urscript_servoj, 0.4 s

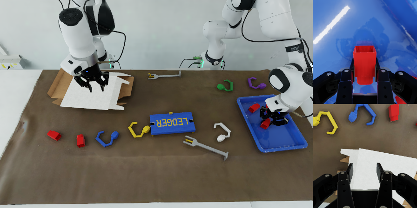R joints 1 -9 11 -116 1 108 8, 501 -287 232, 1 -1 -100, 9 -100 1, 49. L joints -7 15 18 -118 -8 134 59, 562 573 20, 0 -1 -100, -63 -78 0, 31. Camera 1041 -46 876, -58 3 -82, 2 100 2
servoj([0.0173, -0.1502, 0.1920, -2.0261, 0.0208, 1.8820, 0.1402]) # right
rq_move(114) # right
servoj([-0.1182, 0.2664, 0.3226, -2.0667, -0.1311, 2.3313, 1.0372]) # left
rq_move(163) # left

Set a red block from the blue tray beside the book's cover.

servoj([-0.1178, 0.2615, 0.3226, -2.0755, -0.1324, 2.3363, 1.0347]) # left
rq_move(255) # left
